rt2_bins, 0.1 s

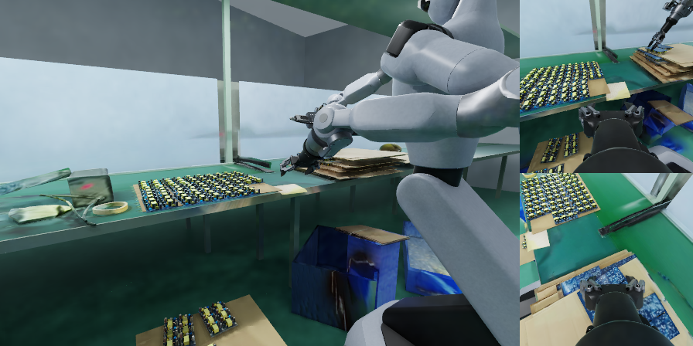R 679 -129 111, 20 35 -92, 89 -46 2, 90. L 297 321 90, 78 -23 -58, -27 -96 1, 90. Camera -366 862 259, 84 -51 -19, -52 -85 0

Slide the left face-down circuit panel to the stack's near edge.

0 121 127 128 128 128 128 0 128 128 128 128 128 128 0
